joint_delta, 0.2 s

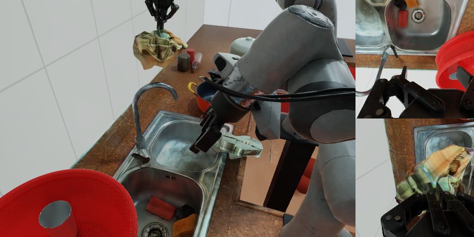R joints 22 20 -7 -60 4 87 -70, 631 -95 506, 10 7 -99, -99 8 -9, 9. L joints 1 -63 9 -161 2 127 5, 351 358 393, 48 -3 -88, 0 100 -3, 87. Camera 250 799 793, 26 -75 -60, -94 -33 0

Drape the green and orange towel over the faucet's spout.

R500500500500500500500491 L500500500500500500500501
